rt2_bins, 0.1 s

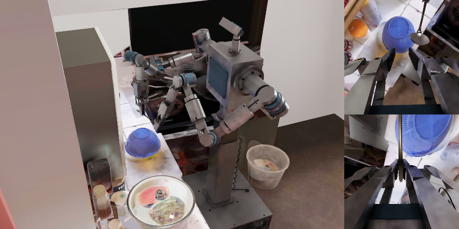R 473 -212 169, 0 1 -100, 94 35 0, 9. L 442 16 217, 18 -33 -93, -84 -55 3, 36. Camera 871 1412 1291, -28 -78 -56, -94 34 0

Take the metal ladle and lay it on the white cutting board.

0 131 143 128 128 128 131 255 130 117 125 127 126 120 158
